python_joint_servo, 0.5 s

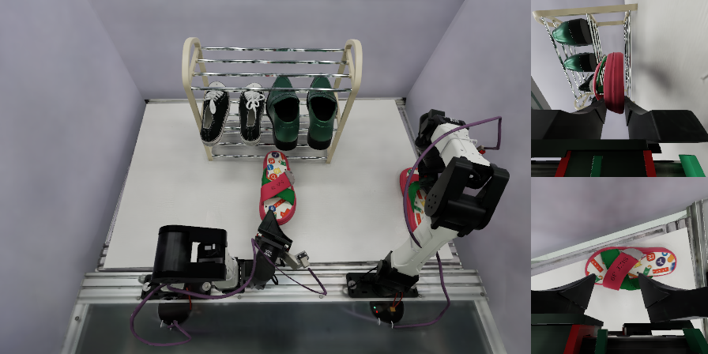R joints -19 107 84 -65 40 86, 309 -498 104, -18 -62 -77, -96 28 0, 88. L joints -88 107 20 78 -63 84, 179 23 106, 90 -42 -8, -5 8 -100, 30. Camera -115 41 855, 50 0 -86, -1 -100 0
right.servo_j([-0.336, 1.864, 1.471, -1.131, 0.699, 1.502])
right.gripper.move(0.088)
left.servo_j([-1.534, 1.869, 0.346, 1.353, -1.095, 1.468])
left.gripper.move(0.030)

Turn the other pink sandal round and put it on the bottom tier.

right.servo_j([-0.338, 1.920, 1.391, -1.005, 0.693, 1.503])
right.gripper.move(0.084)
left.servo_j([-1.275, 1.851, 0.303, 1.472, -0.746, 1.529])
left.gripper.move(0.019)
